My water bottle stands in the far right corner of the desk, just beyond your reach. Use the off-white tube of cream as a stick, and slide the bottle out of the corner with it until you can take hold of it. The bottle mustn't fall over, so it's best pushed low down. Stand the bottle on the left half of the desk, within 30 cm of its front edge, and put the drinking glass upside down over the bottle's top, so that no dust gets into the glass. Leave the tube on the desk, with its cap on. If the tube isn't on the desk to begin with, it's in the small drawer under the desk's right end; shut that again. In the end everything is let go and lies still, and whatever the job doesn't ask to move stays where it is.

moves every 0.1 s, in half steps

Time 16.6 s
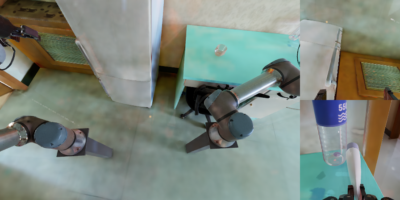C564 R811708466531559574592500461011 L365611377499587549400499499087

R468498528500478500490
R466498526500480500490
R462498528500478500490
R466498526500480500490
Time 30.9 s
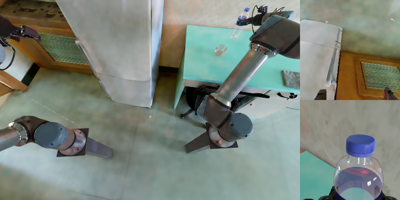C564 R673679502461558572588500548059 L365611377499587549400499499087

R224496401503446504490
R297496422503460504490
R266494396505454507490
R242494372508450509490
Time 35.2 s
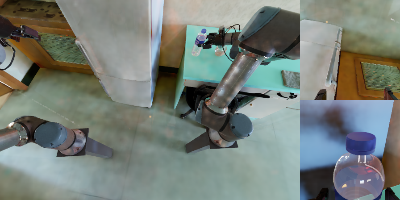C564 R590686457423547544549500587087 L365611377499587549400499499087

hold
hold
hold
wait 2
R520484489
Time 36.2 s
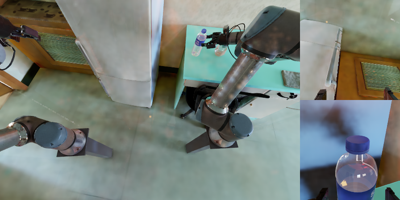C564 R597682454423547543549501587087 L365611377499587549400499499087

R581440450
R563454461
R542466475
R524480486
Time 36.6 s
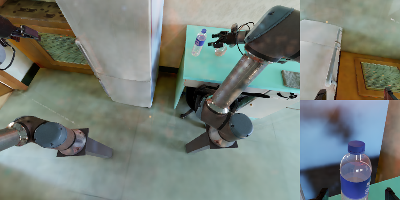C564 R604677449423547543549501587087 L365611377499587549400499499087

R513488494
R508494497
R504496497
R502496500
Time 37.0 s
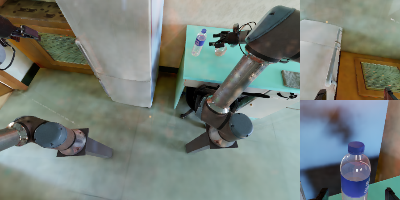C564 R605676448423547543549501587087 L365611377499587549400499499087

hold
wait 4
R556526507502506502500
R680580513503520504500
R801636506505534507500
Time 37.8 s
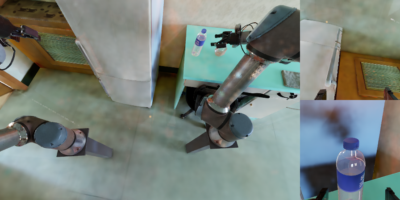C564 R613678449424546546552500585087 L365611377499587549400499499087

R774626502503530508500
R710598494503524506500
R680588483503520506500
R617560485503514504500
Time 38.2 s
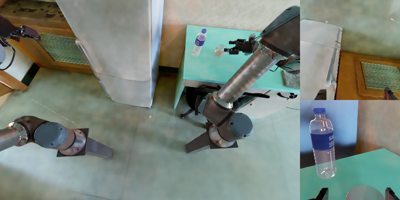C564 R642692449429544555561500579087 L365611377499587549400499499087

R581542489502510502500
R547526492
R524514496
R512508498
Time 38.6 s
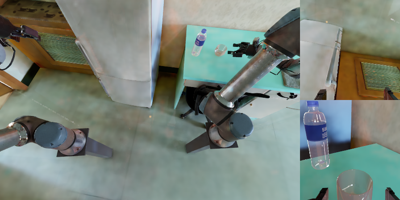C564 R650695448431543558564500577087 L365611377499587549400499499087

R506504499
hold
hold
hold
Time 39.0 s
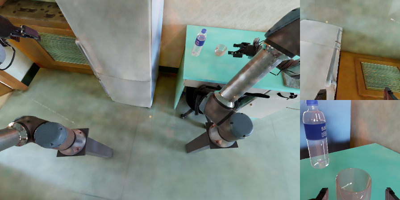C564 R650696448431543558564500577087 L365611377499587549400499499087

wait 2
R489506506
R482512513
R475518518
R469522523
R465526524
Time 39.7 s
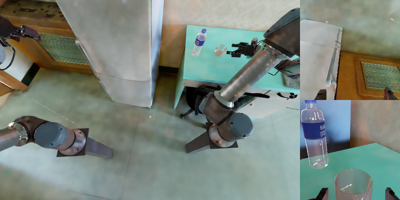C564 R648697450431543558564500577087 L365611377499587549400499499087

R466526526
R466526526
R464526526
R464524526
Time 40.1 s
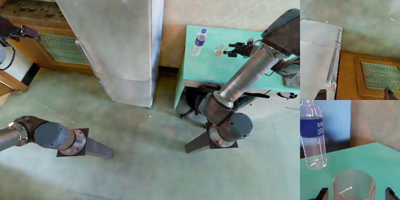C564 R644700453431543558564500577087 L365611377499587549400499499087

R464524526
R467522524
R471520521
R475516518
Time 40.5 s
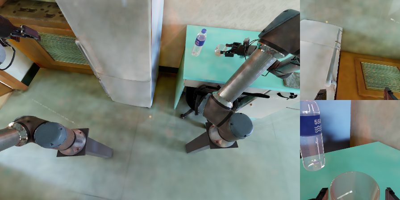C564 R641703456431543558564500577087 L365611377499587549400499499087

R480514513
R484510511
R489508506500500500460
R492504503500500500460
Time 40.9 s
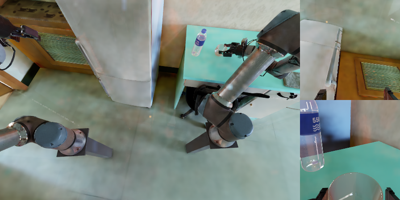C564 R639704458431543558564500577087 L365611377499587549400499499087

R494504503500500500460
R496502501
R498502500498500500460
R498502498498500500460
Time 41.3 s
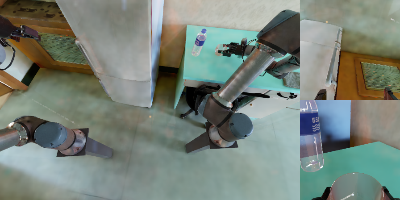C564 R638704458431543558564500577076 L365611377499587549400499499087

R498502498498500500460
R500502498500500500460
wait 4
R500480498
R500458498
R500432498483500507490
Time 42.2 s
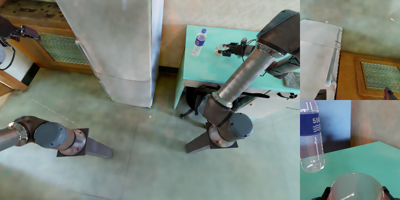C564 R638703458431543558564501577076 L365611377499587549400499499087

R502408500469500511490
R502396500456500515490
R502392500446500519490
R500392498442500520490
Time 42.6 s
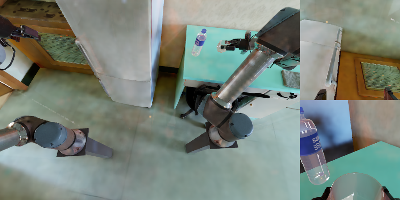C564 R638693458428548550564517575076 L365611377499587549400499499087

R500392498438500520490
R499396496438500520490
R499398496436500521490
R500422498452500516490
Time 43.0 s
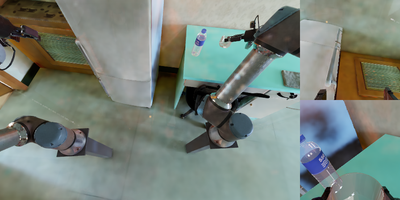C564 R638681457423553537561541568076 L365611377499587549400499499087

R500444498467500511490
R500466498483500507490
R500482500492500503490
R502490500
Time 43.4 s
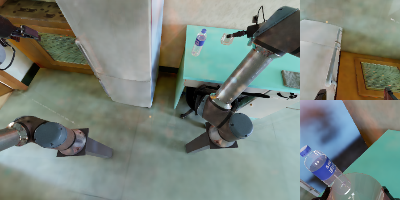C564 R638676457421553531559550563076 L365611377499587549400499499087

R502494502
R502496502
hold
hold
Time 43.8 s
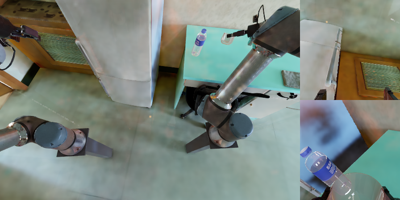C564 R638675457421553531559551563076 L365611377499587549400499499087

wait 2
R498482498485500505490
R498462498469500511490
R487446496454500516490
R477436496444500519490
R469432495438500520490
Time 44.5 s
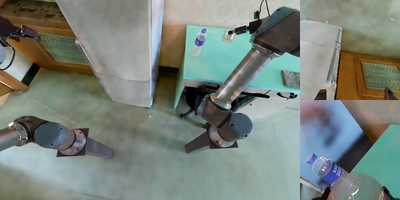C564 R637670457418553523556563554076 L365611377499587549400499499087

R463432496437500522490
R459434495437500522490
R457436495435500523490
R455440495435500523490
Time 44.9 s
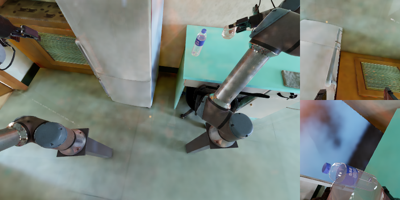C564 R633662457414549509549580535076 L365611377499587549400499499087

R453444496435500521490
R451448496435500521490
R449450496435500521490
R449454496435500523490
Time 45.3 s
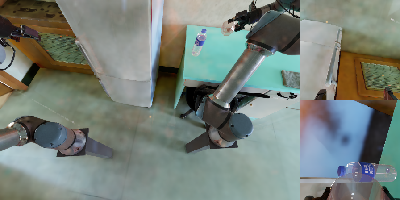C564 R627656457409542497542590511076 L365611377499587549400499499087

R446458495435500523490
R449464496439500522490
R451468496440500520490
R459474497450500516490
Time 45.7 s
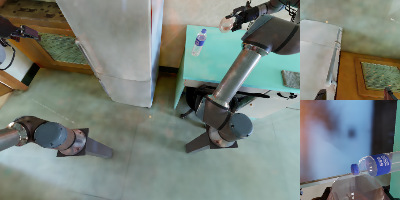C564 R621651456406532488533594487076 L365611377499587549400499499087

R459478497452500516490
R457480497452500516490
R463484498458500515490
R461486498456500515490
